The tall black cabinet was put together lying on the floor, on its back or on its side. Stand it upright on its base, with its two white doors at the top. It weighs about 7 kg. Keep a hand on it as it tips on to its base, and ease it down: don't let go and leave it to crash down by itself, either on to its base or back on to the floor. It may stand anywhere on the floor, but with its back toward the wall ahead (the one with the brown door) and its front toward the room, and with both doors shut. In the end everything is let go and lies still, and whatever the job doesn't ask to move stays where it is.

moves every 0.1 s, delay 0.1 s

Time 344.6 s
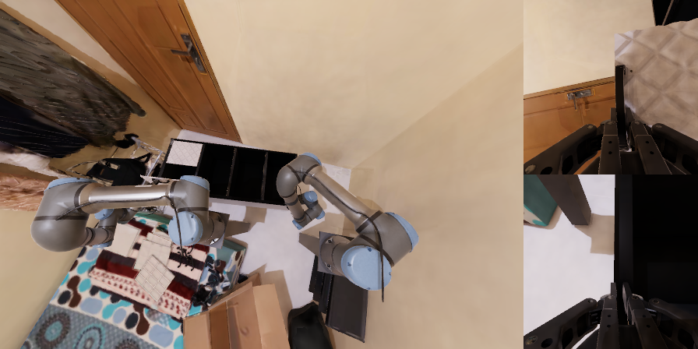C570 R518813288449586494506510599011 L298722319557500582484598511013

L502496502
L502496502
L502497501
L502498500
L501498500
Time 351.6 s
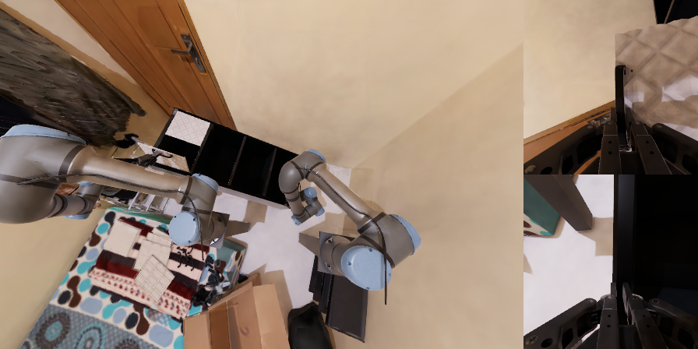C570 R517812290449585488514522597011 L329677348569509572467592521013

L511490504500501501490
R500501500 L510491504500501501490
R500501500 L511490504500502502490
L512489504
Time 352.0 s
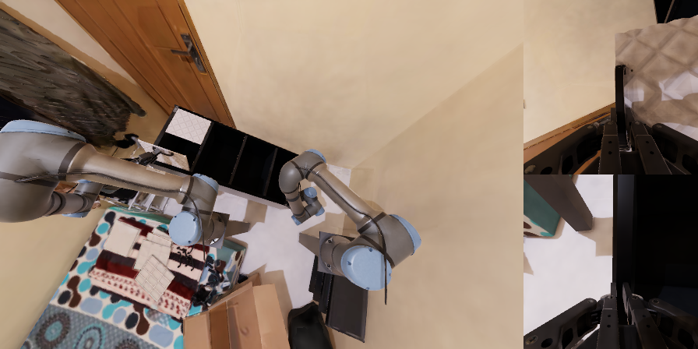C570 R517812290448585487514523596011 L332674350569509571465591521013

R501501498 L511490503
R501501498 L507494502
L507494503500501501490
R501500499499500499500 L507494503
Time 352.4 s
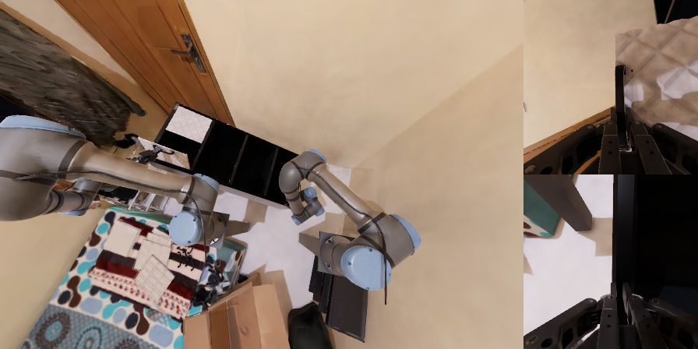C570 R517813290448585488514523596011 L335671350570510571465591522013

L509492503
L508493502
R500501500 L507494502501501501490
L505496502
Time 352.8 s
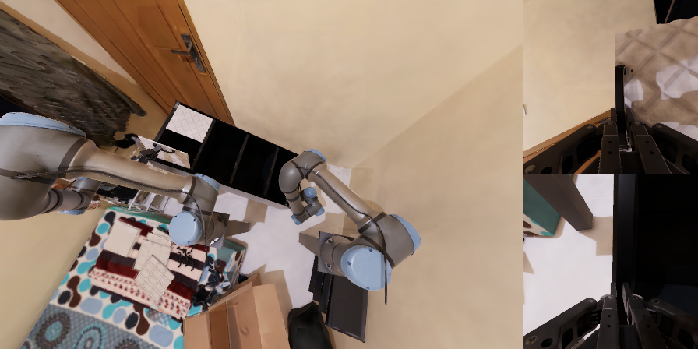C570 R517813290449585487515524596011 L337669351570511570464590522013

L505496502
L505495502
L506495502
L506495501
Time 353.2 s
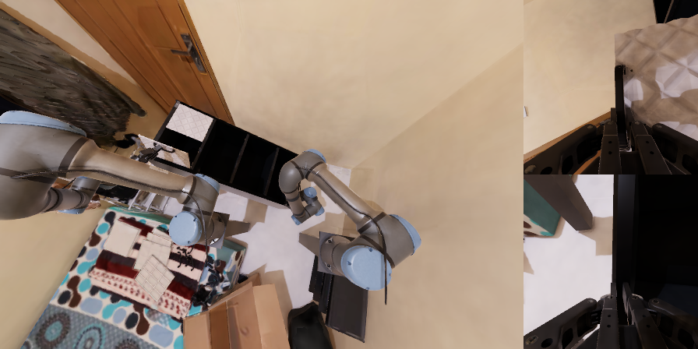C570 R517813290449585487514523596011 L339668352571511570463590523013

R500500499 L505496501
R500500499 L505496501
L504497502
L504497501500501500490
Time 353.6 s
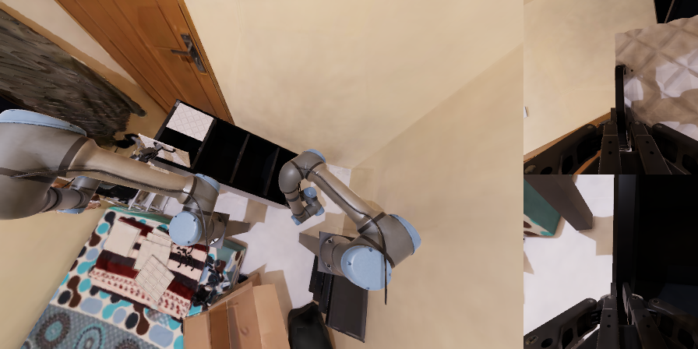C570 R517813289449585487515524596011 L340667352571511570463590523013

L504497501
R501501499 L504497501
R501501500499501500500 L504497501
L504497501
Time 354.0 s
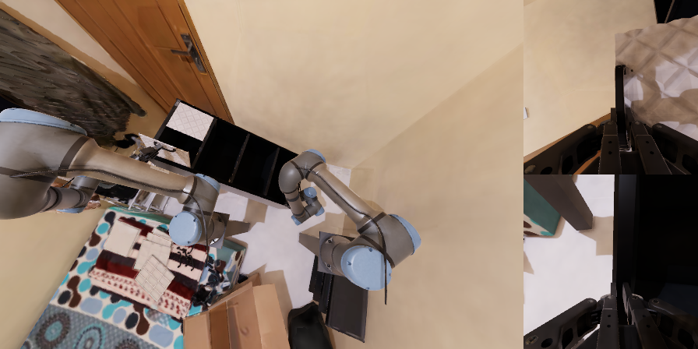C570 R517813289449585487515524596011 L340666352571511569462590524013

L504497501
L504497501
L504497501500500501490
L504497501
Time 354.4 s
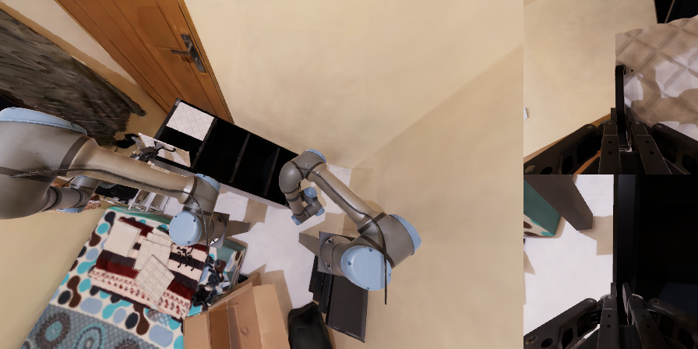C570 R518813289449585486515524596011 L341665352571512569462590524013

L503497501
L503498502
L503497502
L503498501
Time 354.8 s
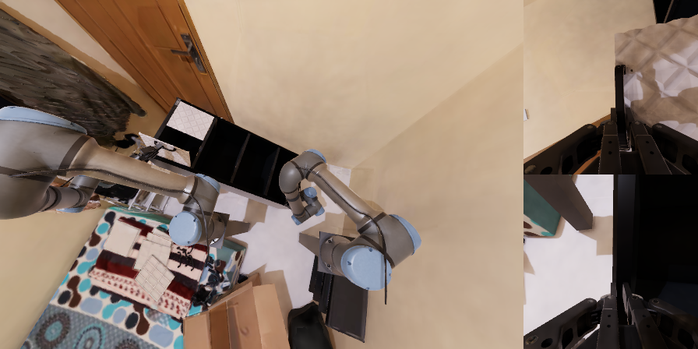C570 R518813289449585486515524596011 L342665353571512569461589524013

L502498500
L502499500
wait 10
L502499500
L503498500
R500500499 L504497500
L505496500
R501500499 L507495499
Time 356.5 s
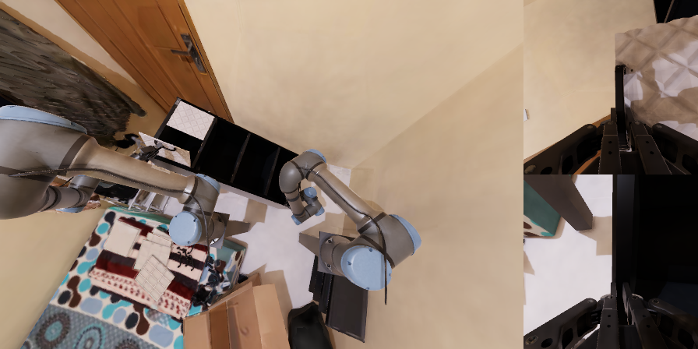C570 R517813289449585487515524596011 L343664353571512569461589524013

R502500499 L509494499500501501490
R502500498 L512492498
R502499498 L514491498500500502490
R502499498 L516490498
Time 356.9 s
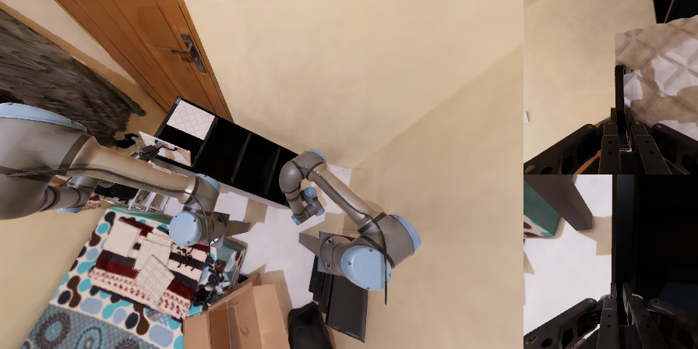C570 R518813289449585487515524596011 L346662352571513569460589524013

R502499498500499500500 L516490498499500502490
R502500499 L513491498
R502499499 L514491498
R502499499 L514491498500500501490
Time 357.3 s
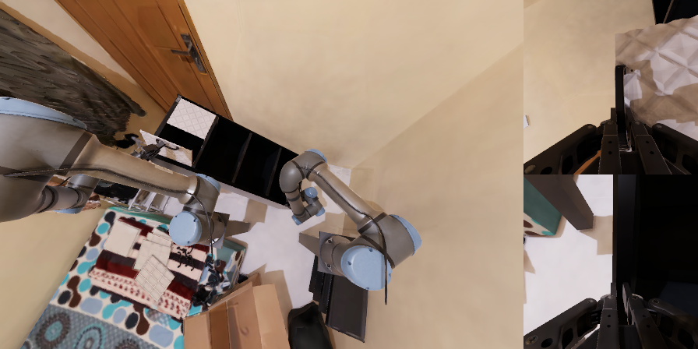C570 R518813289449585486515524596011 L350659351571515569458588523013

R502499499 L515490498
L513492498500500502490
R502499499 L513492499
R502499499 L514492498500500502490
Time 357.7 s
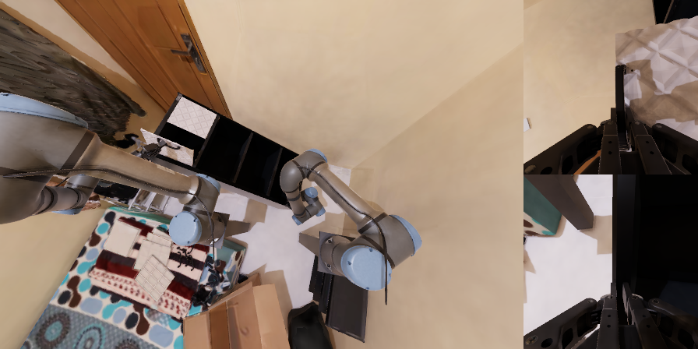C570 R519812289449585486515524596011 L355655350570517569456587523013

R502499499 L516491498
R502499499501499500500 L514492498
R502499499 L514492498499501501490
R502499499 L514492498499501502490
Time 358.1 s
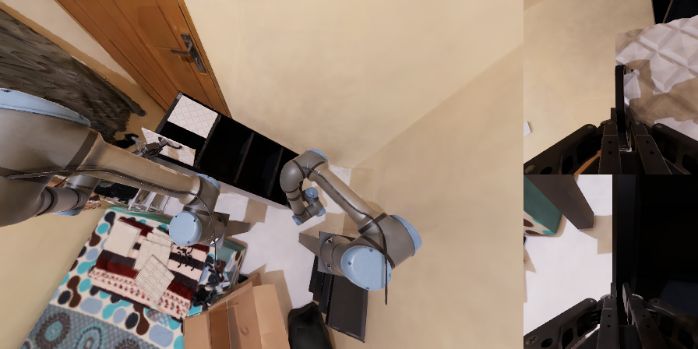C570 R520812288449585486514524596011 L359653349570518570455586523013

R502499499 L516491498
R502499499 L514493498500501502490
R502499500 L514493498
R502499500 L515493498499502502490
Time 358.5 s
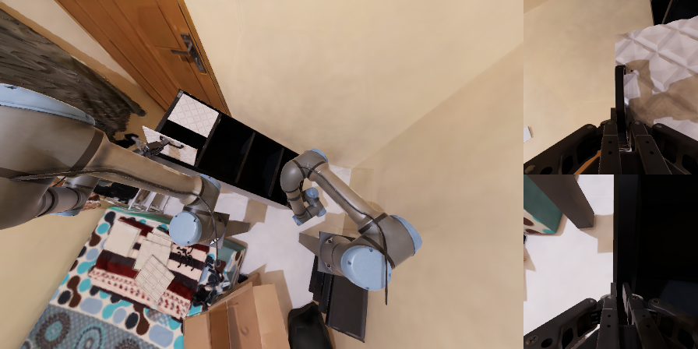C570 R520812288449585486514524596011 L364650349570520569453585523013

R502498500 L517492498
R502499499 L515493498
R502499499500499501500 L515493498499501501490
R502499499 L515492498499501502490
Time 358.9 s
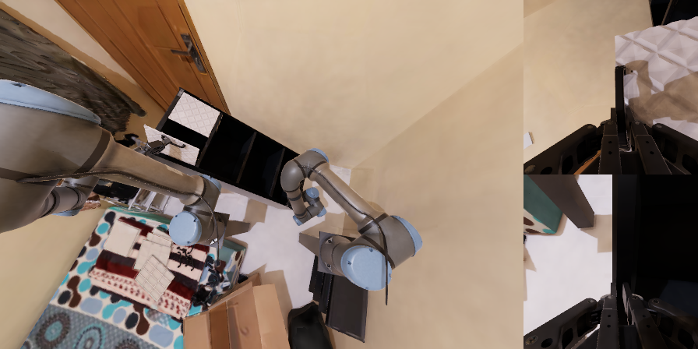C570 R521811288449585486514524596011 L368647348570522568451584523013

R503499499 L517492497
R502499499 L514493497500501502490
R503499499 L514494498
R502498499501499500500 L515493498499501502490
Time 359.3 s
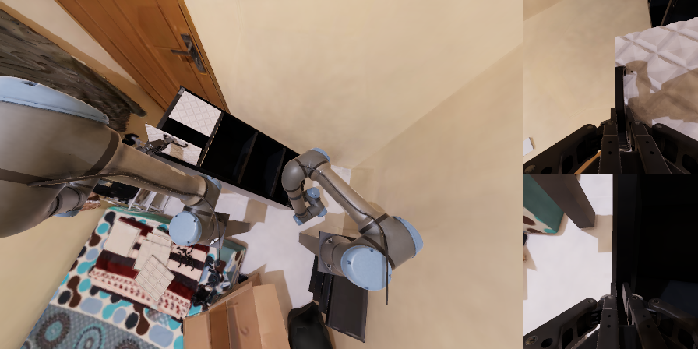C570 R522811288448585486513524596011 L373644347570524567449583523013

R502498499 L516492498
R502498500 L515493498499501501490
R502499500 L514494498499501501490
R502499500 L516494498
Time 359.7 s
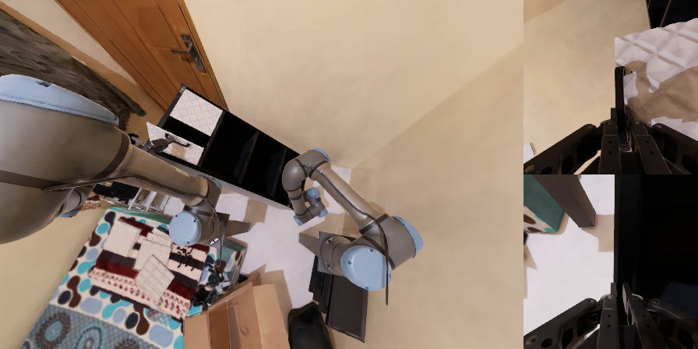C570 R522811288449585486512523597011 L378642346570526566448582523013

R502499499 L517493497499502502490
R502499500 L515494498
R502499500 L515493497499501502490
R502498500 L516494497
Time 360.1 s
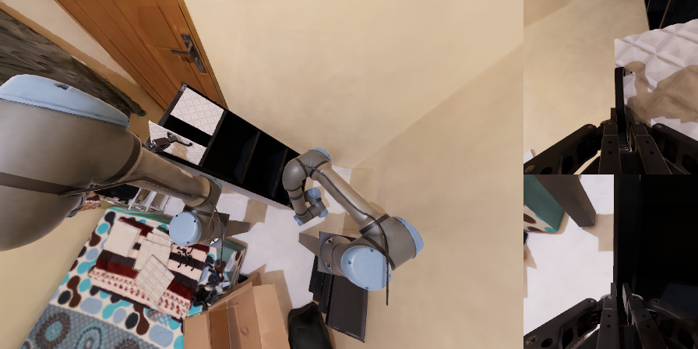C570 R523810287449585486512523597011 L383640345570529565446581523013

R502498499500499500500 L517493497499501501490
R502498499 L514494498499501501490
R502499499 L515494498
R502499500 L515494498499501502490
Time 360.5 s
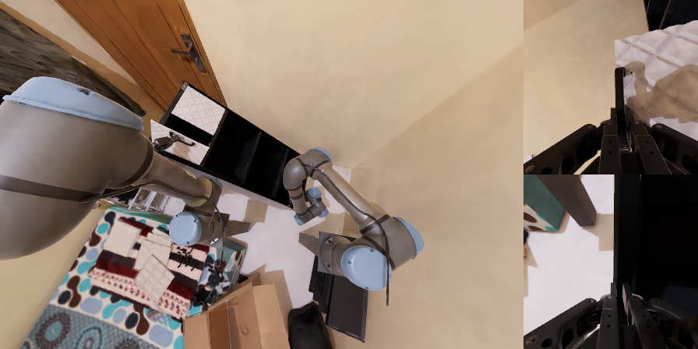C570 R524810287449585486511523597011 L388637344570531564444580522013

R503499500 L516494498
R502499500501499500500 L515494498
R502498499 L515494497499501501490
R502498499 L516494497
